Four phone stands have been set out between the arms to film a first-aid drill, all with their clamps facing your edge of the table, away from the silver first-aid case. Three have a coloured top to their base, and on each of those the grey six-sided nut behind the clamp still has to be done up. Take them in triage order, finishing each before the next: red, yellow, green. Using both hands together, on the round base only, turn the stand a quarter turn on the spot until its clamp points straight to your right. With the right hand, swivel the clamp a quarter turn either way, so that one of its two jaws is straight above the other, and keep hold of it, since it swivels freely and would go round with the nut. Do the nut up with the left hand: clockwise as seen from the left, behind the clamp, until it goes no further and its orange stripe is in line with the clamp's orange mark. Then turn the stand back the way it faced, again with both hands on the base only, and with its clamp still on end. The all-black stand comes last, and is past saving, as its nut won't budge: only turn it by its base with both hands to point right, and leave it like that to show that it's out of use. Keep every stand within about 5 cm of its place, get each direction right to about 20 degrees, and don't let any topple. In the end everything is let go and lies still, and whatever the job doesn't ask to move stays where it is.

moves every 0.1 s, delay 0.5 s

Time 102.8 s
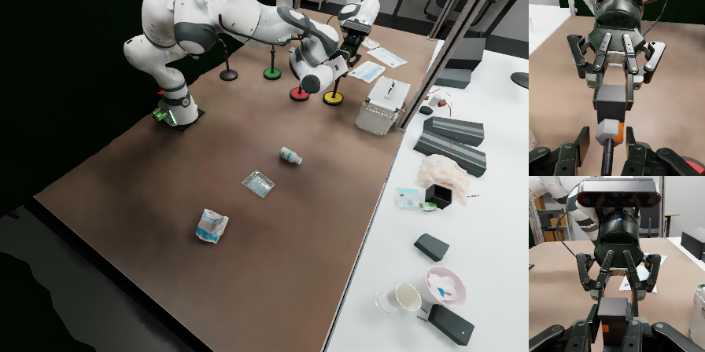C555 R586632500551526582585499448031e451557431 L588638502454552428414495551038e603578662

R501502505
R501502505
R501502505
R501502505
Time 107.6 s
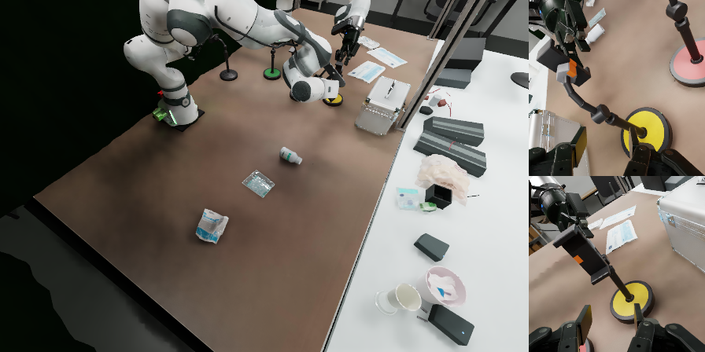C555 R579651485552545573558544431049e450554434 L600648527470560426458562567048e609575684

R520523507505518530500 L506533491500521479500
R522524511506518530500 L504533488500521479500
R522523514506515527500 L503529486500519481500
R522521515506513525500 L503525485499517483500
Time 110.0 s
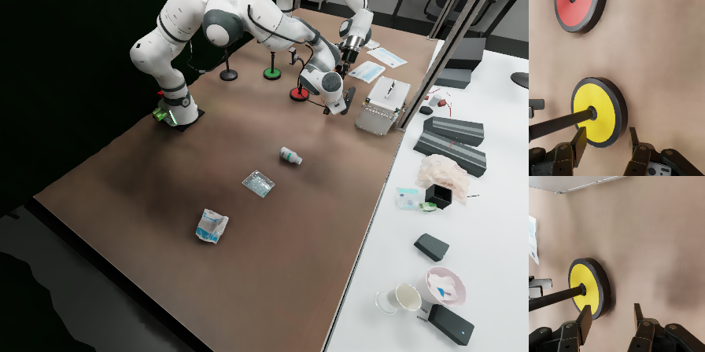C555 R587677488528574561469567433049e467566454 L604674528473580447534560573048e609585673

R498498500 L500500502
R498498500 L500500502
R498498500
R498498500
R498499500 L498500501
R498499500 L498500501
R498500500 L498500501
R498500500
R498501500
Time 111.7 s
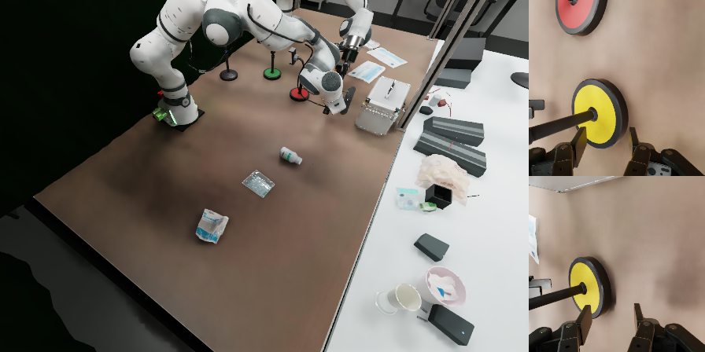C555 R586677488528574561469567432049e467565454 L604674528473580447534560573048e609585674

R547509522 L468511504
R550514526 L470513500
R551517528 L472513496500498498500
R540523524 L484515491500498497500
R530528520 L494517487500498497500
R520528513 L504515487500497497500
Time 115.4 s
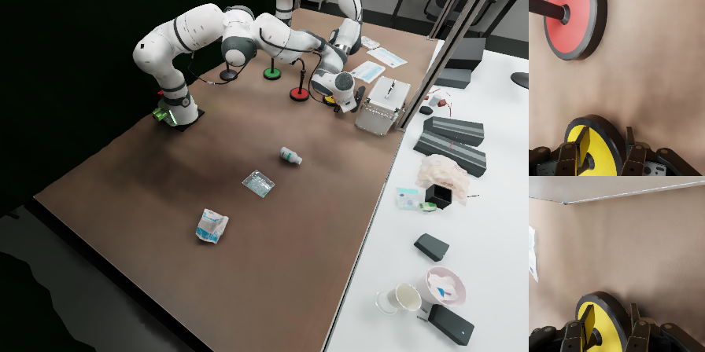C555 R604685501529574561470567432043e476587463 L590684525474580445533561572042e607586666

hold
hold
hold
hold
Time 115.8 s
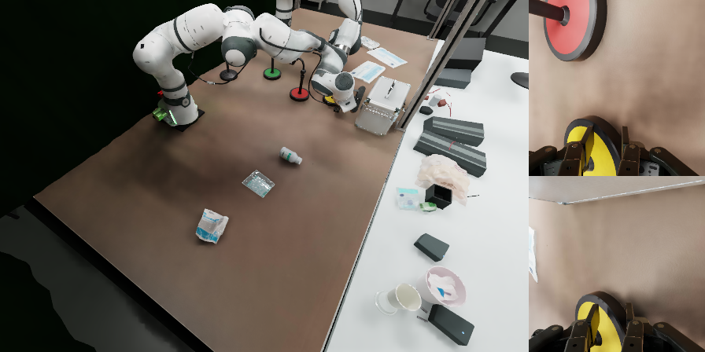C555 R604685501528574561469567432032e476587463 L589684526474580445533561572033e607586666

hold
R498500505 L501498496
R497500509 L502497491
R497499513 L503494487
R496499516 L505493483
R494498514 L507494485
R492497514 L510494485
R488496513 L514494486
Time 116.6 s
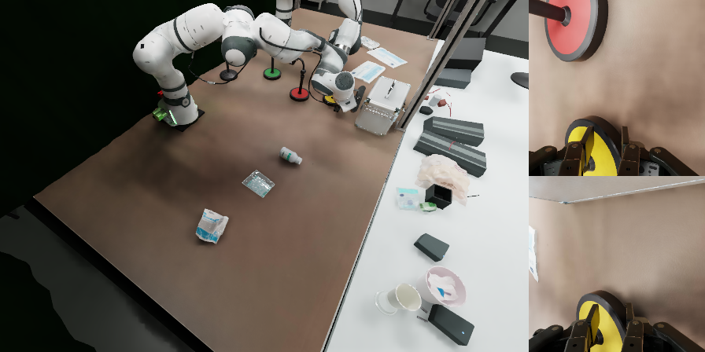C555 R604684502528574561469567432032e476586463 L589684525474579445533561572033e607586666

R485495513 L517494486
R482494514 L520495486
R481493516 L522496486499499500500
R481493520502498499500 L521497484
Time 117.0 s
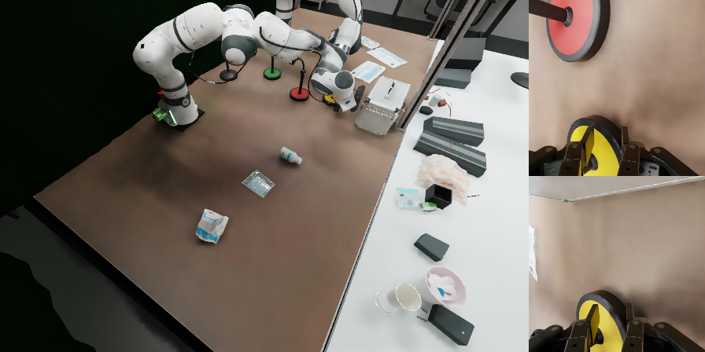C555 R603684502528575560469566432033e476585463 L589683525474580446533560572033e607586666

R482493522503498499500 L519498483
R483493524503498498500 L517499481
R483493526504498498500 L515500480498501501500
R484493527504498497500 L513501479
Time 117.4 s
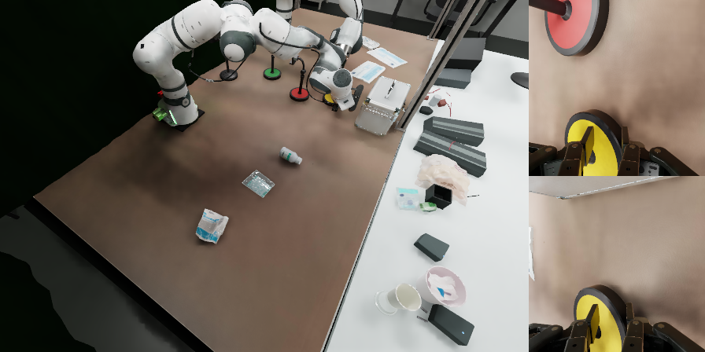C555 R601684501528576558468565431033e475582463 L592683525475580446533559573033e607586666

R485493527504499497500 L511502478498501502500
R486493527504499497500 L509503477498502502500
R486494526504499497500 L507504476498502503500
R487494526504499497500 L505504475498502503500
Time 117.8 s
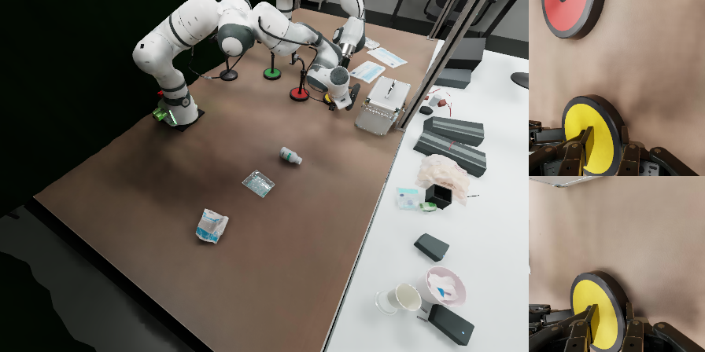C555 R596684502526577557468563430033e474577463 L598682525477581446532558575033e607586667

R488494527504499497500 L504505474498502503500
R489494528504498497500 L501506473498502503500
R490494528504498497500 L498508472499502503500
R492494528504499496500 L494509471499502503500
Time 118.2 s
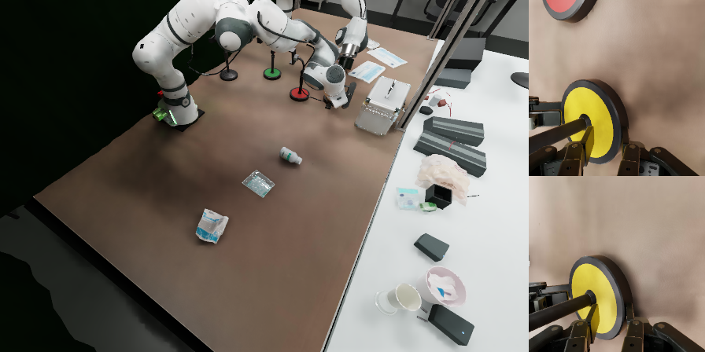C555 R592684504526578558468563429033e473573463 L603682523478581446531558575033e607587666

R494494528504499496500 L490510470499502503500
R497494527504499496500 L487511472499502503500
R500494526503499495500 L484512474499502504500
R504494522503500495500 L481512477500502504500
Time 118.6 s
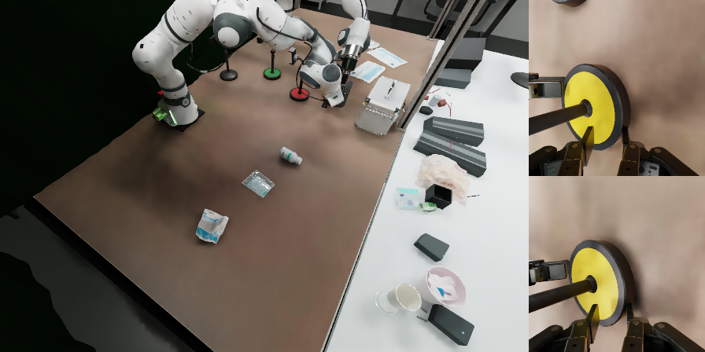C555 R587683507525578558468563429033e471570463 L607682520479581445531559575033e607590665

R507495520503500495500 L480512480500503504500
R510494516503501494500 L479512483500503504500
R512494513502501494500 L479513486500503504500
R513494510502501494500 L479513489501503504500
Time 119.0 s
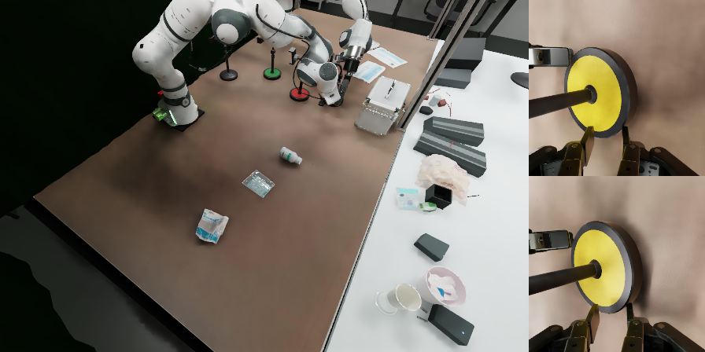C555 R583683511523577559468563429033e470568463 L609682516481581444530559575033e606592662

R514494509502502494500 L479513490501503504500
R515494508502502494500 L479513491501503504500
R515494507502502494500 L479513491501503504500
R515494507502502494500 L479513492501503504500
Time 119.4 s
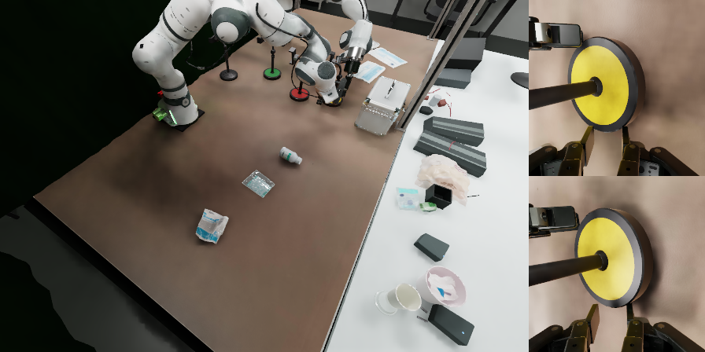C555 R581683514521577560469564430033e470567464 L610682513481580443530560575033e605593660

R515494507502502494500 L479513492501503504500
R512496505502502494500 L484510494501503504500
R508497503502502494500 L489506496501503504500
R502499501502502494500 L496503499501503504500
R496500499501501494500 L502500502501504504500
R491495497501501495500 L508496502501504504500
R487490497501501496500 L514494503501504503500
R486485494502505500500 L508495510503505503500
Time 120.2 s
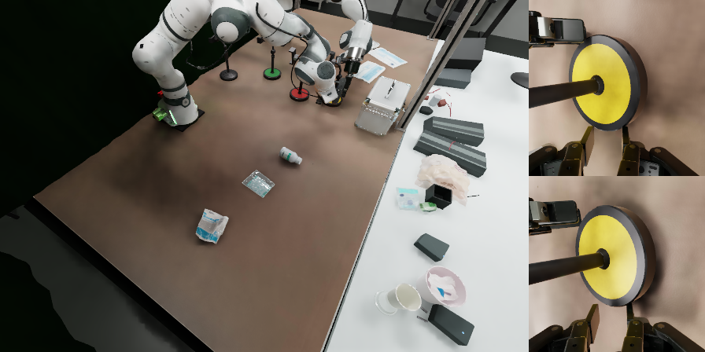C555 R580684515521577561469564430033e470567464 L610682513481580443530560574033e605593660

R485483492503509504500 L499496517506507504500
R481482488504517510500 L487496529510510504500
R476481486505522516500 L478493540512513504500
R471482485505526520500 L473492549513516501500
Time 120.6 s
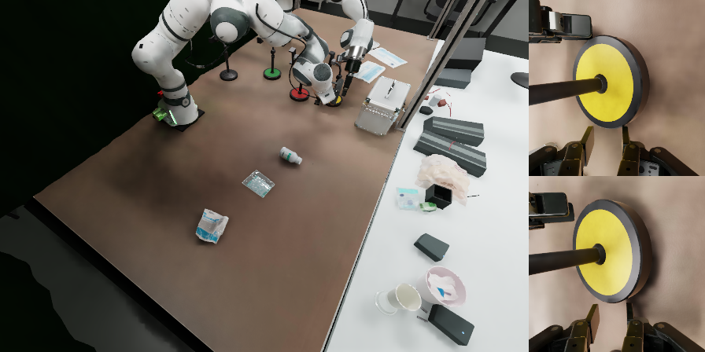C555 R578685515523576561470565430033e469565463 L611680513480580443529560574033e605593660

R468482485505527521500 L471490555513518499500
R466483488506528522500 L471491558511519496500
R465485492507528522500 L470492560510520495500
R465487496507528523500 L470494561508520493500
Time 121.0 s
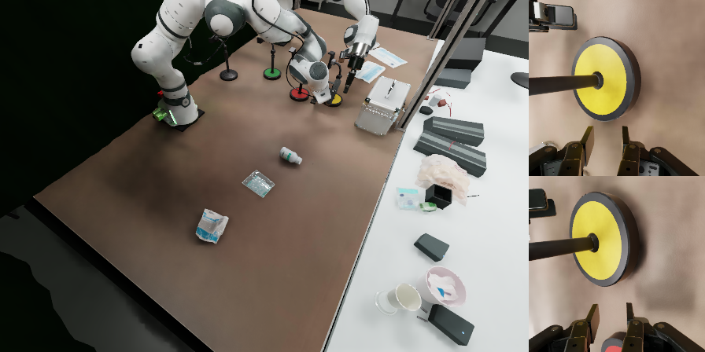C555 R573681513523576561459565435033e466560462 L611678517476582448530557576033e606591663

R465488500507528523500 L470496561506521491500
R466489504507527523500 L471498561504521489500
R467489507508527523500 L472499561502521487500
R468490511508527522500 L473501560498521487500
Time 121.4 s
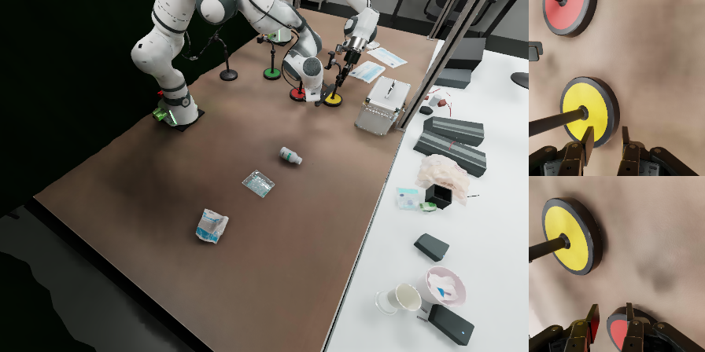C555 R565678508522578559431555453033e461552462 L604675529470586459541550576033e608585669

R468491513508528522500 L473501558495521486500
R469492516508528522500 L472502555491520487500e492466540
R469493518508528522500 L471503553489519488500
R470493521508528522500 L469503551487517489500
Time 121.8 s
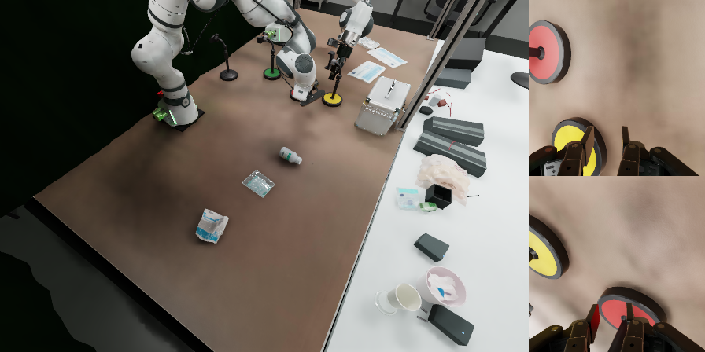C555 R555676507519579558410538479033e455546464 L595673543470590468557544570033e608577678

R471494522508528522500 L468504549485516490500
R473494525508527522500 L467505547483513492500
R474494527508527522500 L466506544482511494500
R475494529508528522500 L466505538484506498500
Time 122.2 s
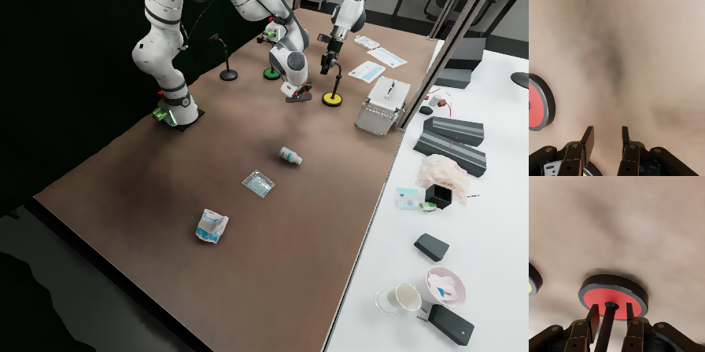C555 R545675510517579559401516507033e451541467 L586674558475591468573540556033e608570688

R476494532508528521500 L467504532486504500500
R476494534508528521500 L470501523489501502500
R477494536508528521500 L472500516491499504500
R478495538507528521500 L468499508494496507500
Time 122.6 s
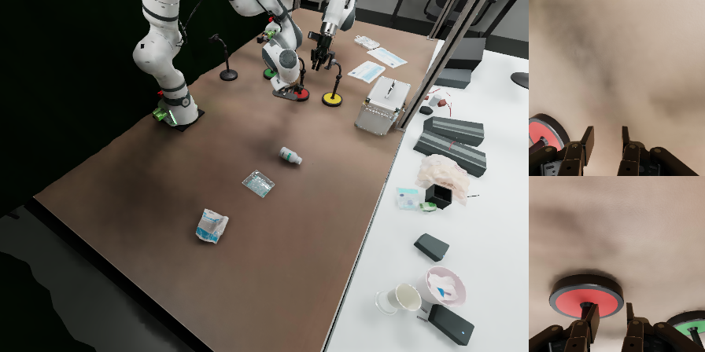C555 R535675516514578561406491534033e447538470 L575675570476587456582542538033e606565698

R480495539507528521500 L462497503495493511500
R481496540507528521500 L457495496498490515500
R482496541507528521500 L455494490501487516500
R483496541506528522500 L458492485505487515500
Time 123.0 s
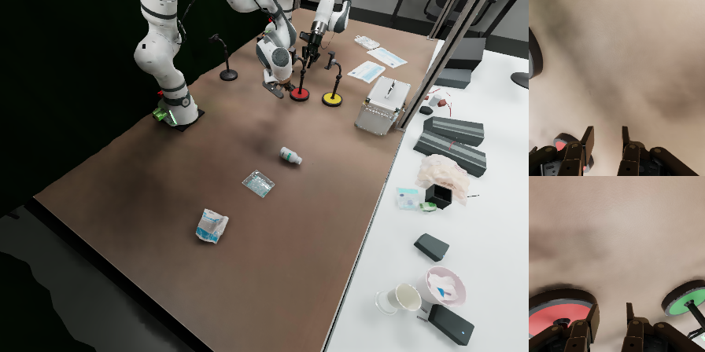C555 R527675524512576563424466556033e444535473 L564677581473579445583548529033e606564702

R484495542506528522500 L460491481508487514500e511531493
R485495543506528522500 L465490480512488512500e506514479
R486494544506528521500 L468491480515489510500
R488495540506525519500 L473493481516492508500
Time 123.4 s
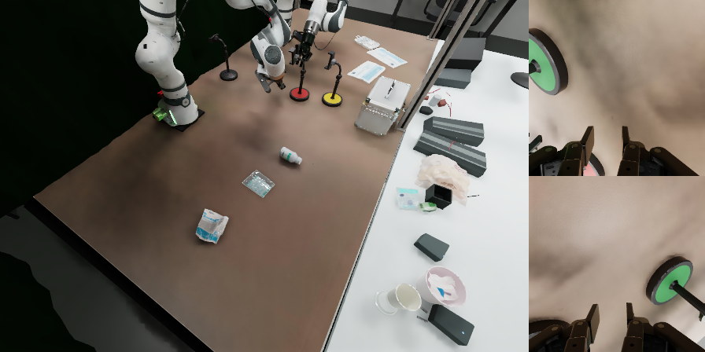C555 R519675535512574566452446569033e442534477 L552678585469575442576556533033e608571707

R491495535505522517500 L476495483515494506500
R495496527504517513500 L484498486512495503500
R498497521503514509500 L492500488510496501500
R502498515501509505500 L499501490507497500500
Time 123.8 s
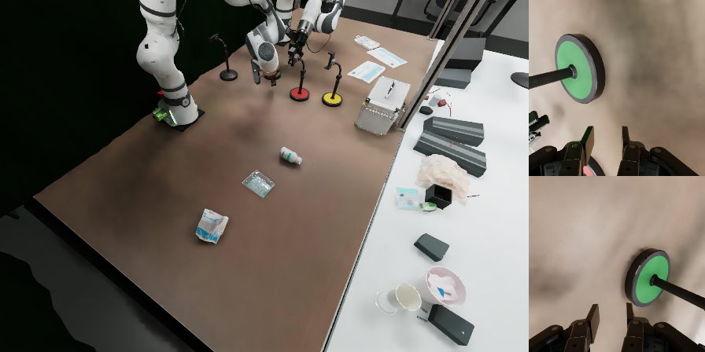C555 R512675547512572568487433573033e441534480 L540675583464575444561564547033e611579707

R504499510500506502500 L503501491504498499500
R505499508500504501500 L506502492503499498500
R505499507 L506502493502499497500
R505499507 L506502493502499497500
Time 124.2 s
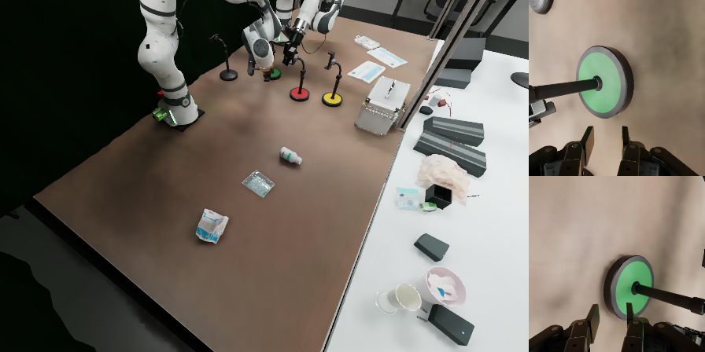C555 R507674556513570570514429569033e440534483 L531673580460578452552562558033e612579700

R505499507 L506502493502499497500
R505499507 L505501494502500498500
R505499506 L502501495
R505500504 L501501497
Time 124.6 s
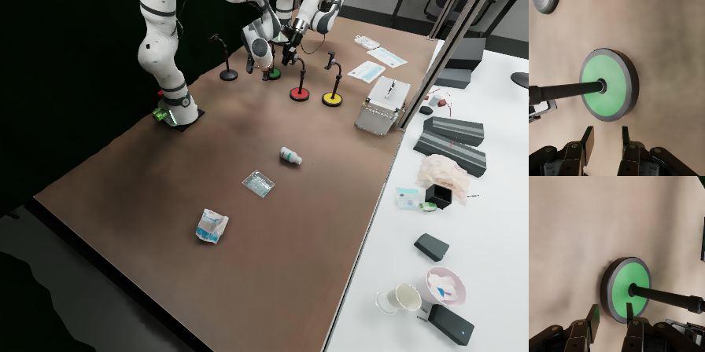C555 R507674557514570570520429567033e440533483 L530673579460579454550561561033e612578698

R504501502
R503502501
R501503500 L501500502
R501503500 L501500502
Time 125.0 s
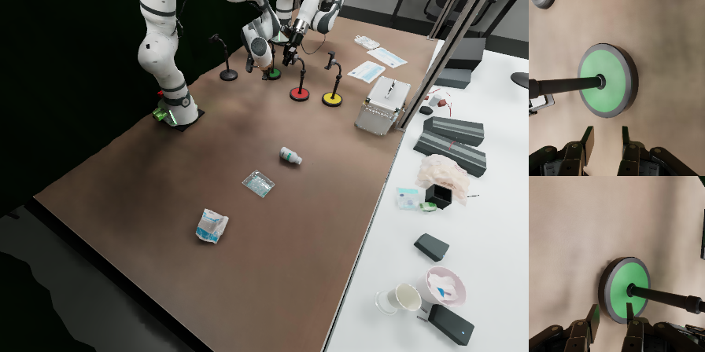C555 R507673558515570569521429567033e440533484 L531673578461580454550560562033e612578697

hold
hold
hold
hold
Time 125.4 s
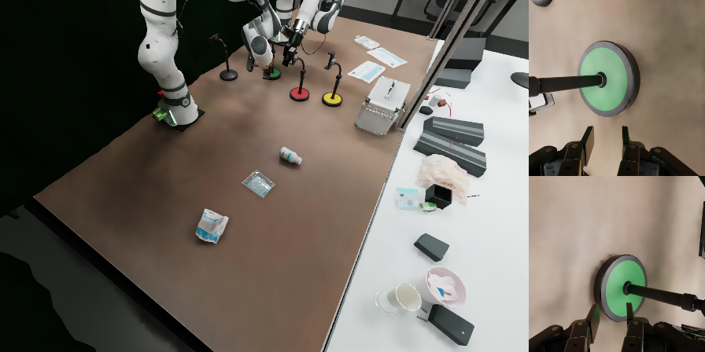C555 R508673559516570569521429567033e440534484 L531673577462581455551559563033e611577696

hold
hold
hold
L499500502
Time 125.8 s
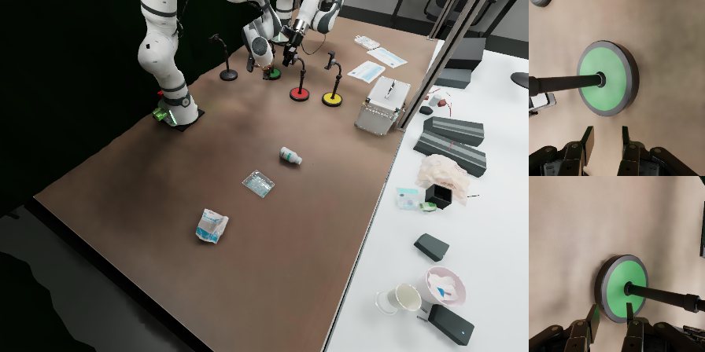C555 R508674559515570569521429567033e441534484 L531673577462581455552559562033e611577696

L498500502
L498500501
hold
hold
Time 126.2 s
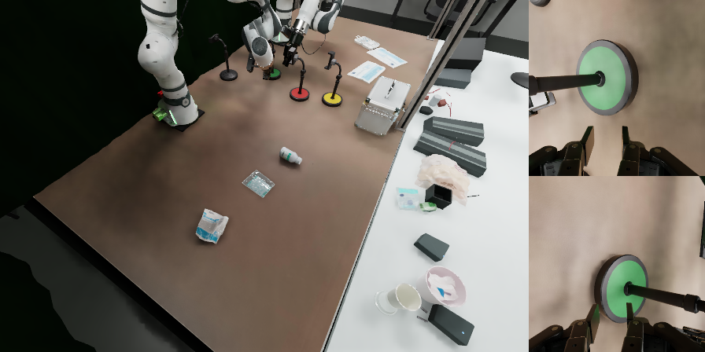C555 R508674559515570569521429567033e441534484 L532673577462581455552559562033e611577696

hold
hold
hold
hold
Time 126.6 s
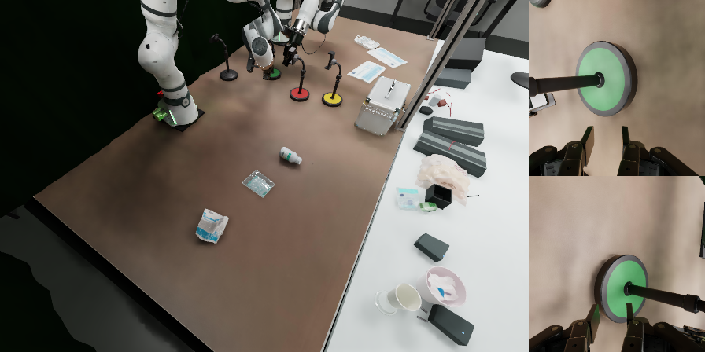C555 R508674559515570569521429567033e441534484 L531673578462581455552559562033e611577697

R488503506500500500510 L495505502499500500510
R476506513500500500510 L491510504499500500510
R467510522500500500508 L487514506499500500507
R461512530 L484516506
R464514536 L482517502
R469514539 L482519498
R483518531 L484518494
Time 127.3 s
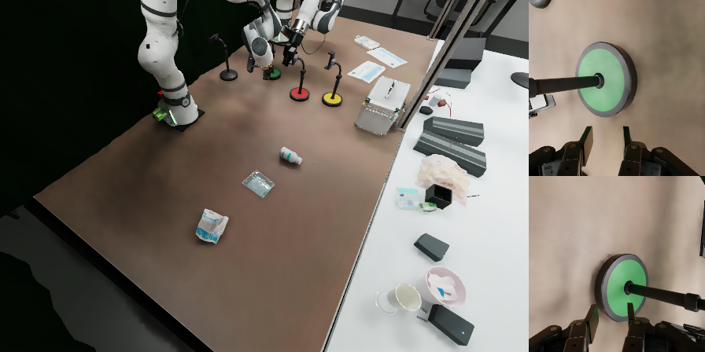C555 R508674559516570570521429567039e441534484 L531674578462581456552559562039e611577696

R497522524 L488518490
R506523515 L492515488
R510522509 L494513488
R509518505 L496509490
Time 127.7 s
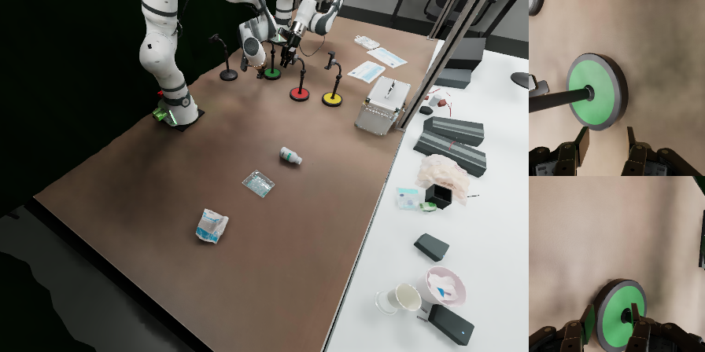C555 R498676567516569570521428566043e441535487 L528678581462581456553559561043e612580696

R506512503 L498507491
R503508503 L499505492
R501504504 L500505493
R500503503 L499505493
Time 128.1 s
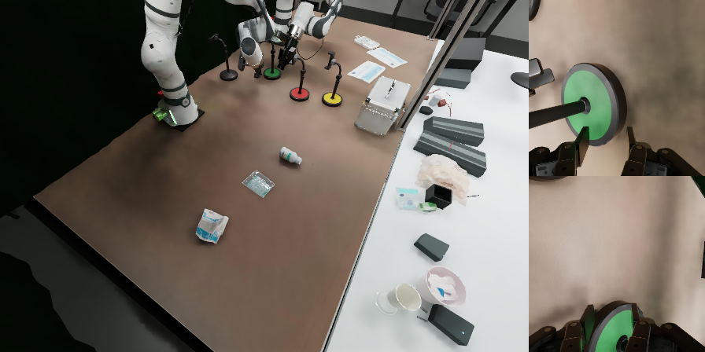C555 R495680574515570570520428567043e444538491 L525682581461581456553559561043e613584693

R499503503 L499505493
R499503503 L498504494
R499503502 L498503495
R500502501 L499501497
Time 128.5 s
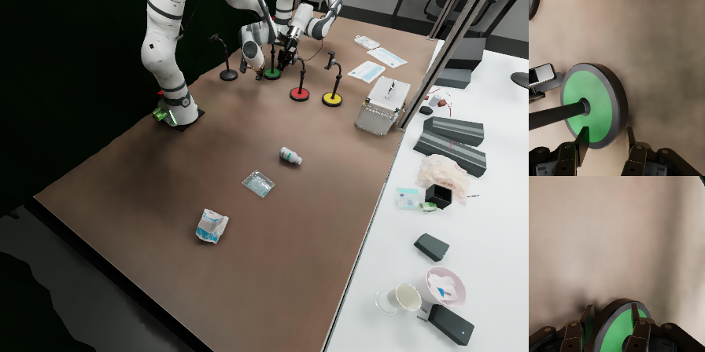C555 R497683574516570570521428567043e447541491 L524683581460580456553559561043e613586692

hold
hold
L502500501
L501500502
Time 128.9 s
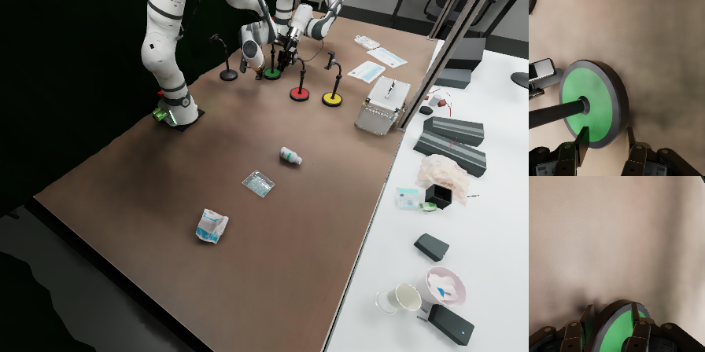C555 R497683575516570570521429567043e448541492 L524684580462581455552559562043e613587691

L501499502
L501499502
L501499502
L501499502
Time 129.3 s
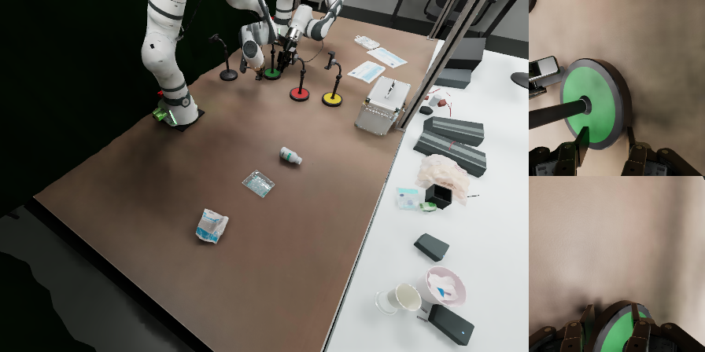C555 R497684575516570569521429567043e448541492 L523684579462581455552559562043e613588690

L501499502
L501499502
L501499502
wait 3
R500499500500500500490 L499499501500500500490
R500499500500500500490 L500499500500500500490
R500499500500500500492 L500499499500500500493
hold
hold
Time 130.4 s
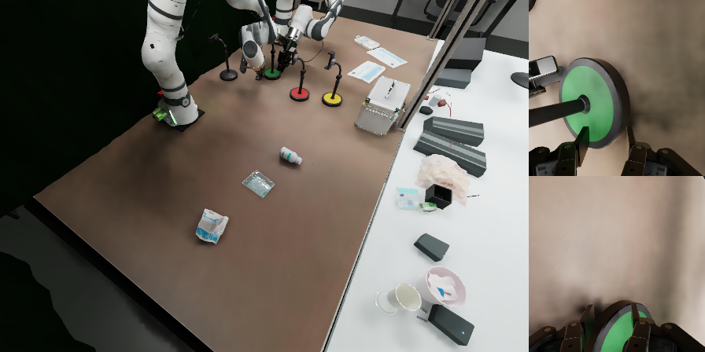C555 R497684575516570569521429567043e448541492 L524684579462581455551559562043e613588691

hold
hold
hold
hold
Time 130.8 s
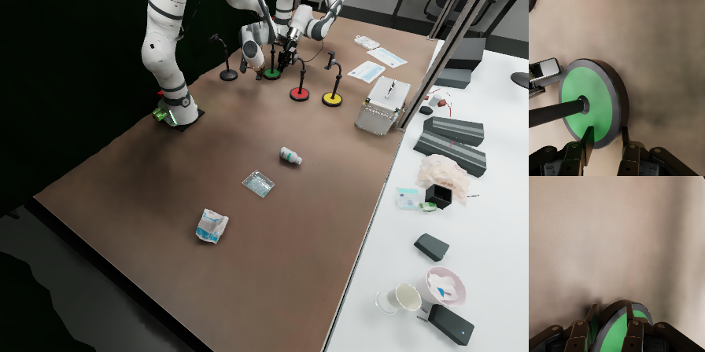C555 R497684575516570569521429567032e448541492 L524684579462581455551559562032e613588691

hold
R504498501 L496499497
R508497503 L492498495
R512495505 L488496492
R517492506 L484493490
R518492504 L483493493
R518492502 L482493496
R520492499 L480492500
R522491495 L477491504
R525491492502502499500 L474491507
R528491490502503499500 L471491510500501503500
R530492490502503499500 L468491511500502503500
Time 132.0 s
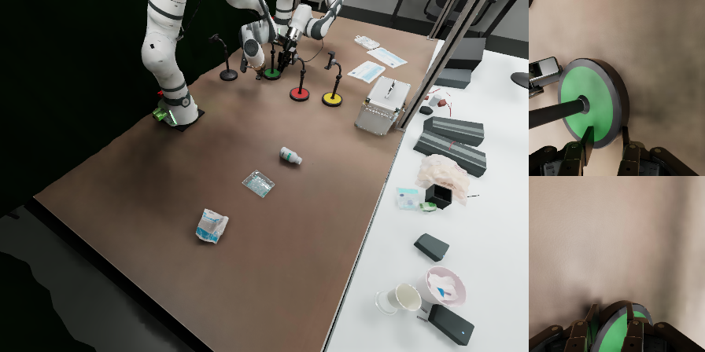C555 R497684575514572568521430569033e448541492 L524684579463582455553558562033e613587690

R532492491502504499500 L465491511500502504500
R534493493502504498500 L464491511499502504500
R536493495503504498500 L462491510499502505500
R537493498503503498500 L462492509499501505500
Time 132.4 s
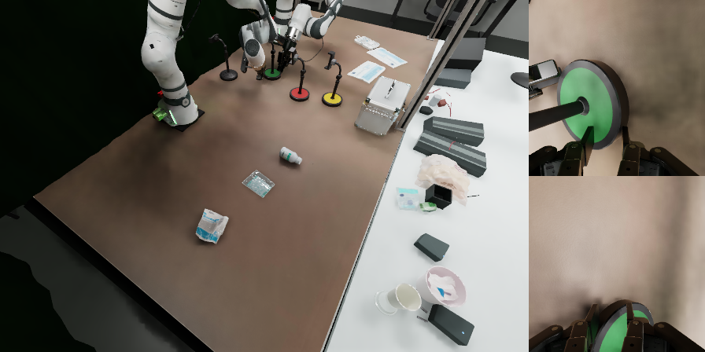C555 R498684574514572568521431569033e448541492 L524684579465582455553557563033e613587690

R538493501503503498500 L462492507499501505500
R538494504504503499500 L463493504499501505500
R538494507504502499500 L464493501499501505500
R536495510504502499500 L465494496499501505500
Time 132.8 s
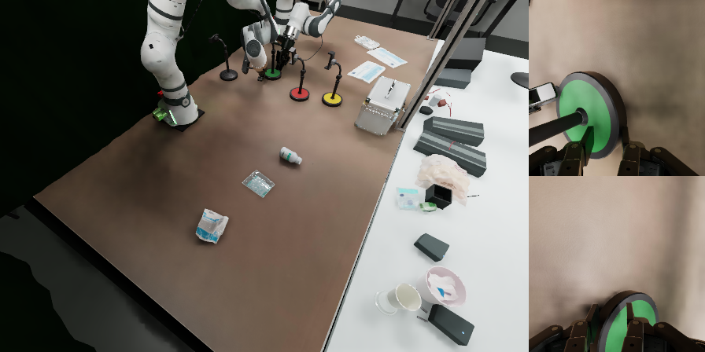C555 R500684571515573567522431569033e448541490 L521684582466583455554556562033e613586691

R532497512505501500500 L467495492498501504500
R528498515505501501500 L470496487498501503500e500519477
R524500516505500501500 L474498484498500503500e500519477
R520501518505500502500 L478499482498500502500
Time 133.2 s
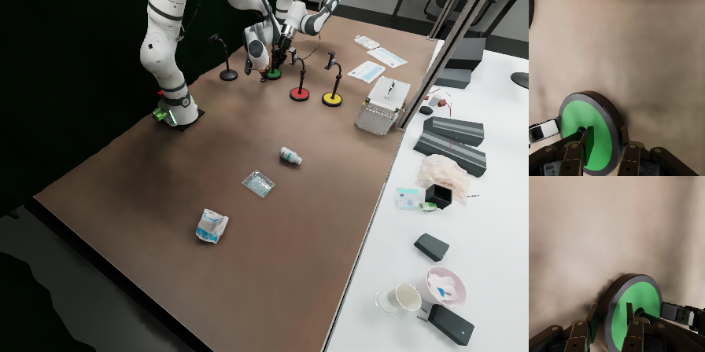C555 R505684567517573566522432570033e449541489 L516683587465583456554556563033e613586691

R516503519505500502500 L483499479497499502500
R512504519505500502500 L488500478497499501500
R508505518505500502500 L492500478497498501500
R504505517504499503500 L497500478498498501500
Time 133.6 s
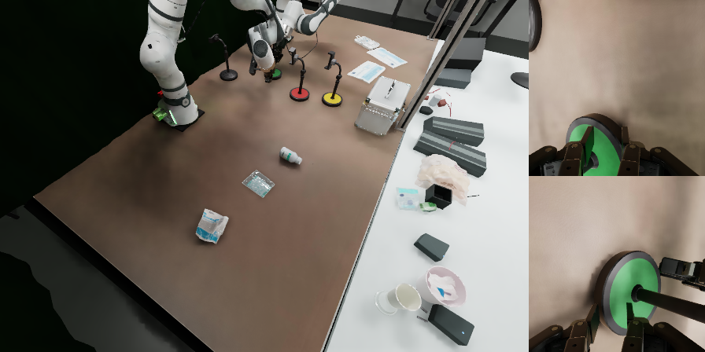C555 R513683565519573565522432570033e450542488 L509683589462582458554557562033e613587688

R501505517504499503500 L500500479498498500500
R499505516504499503500 L502500480498498500500
R497505516504499503500 L503500480498497500500
R496505516504499503500 L504500480498497500500
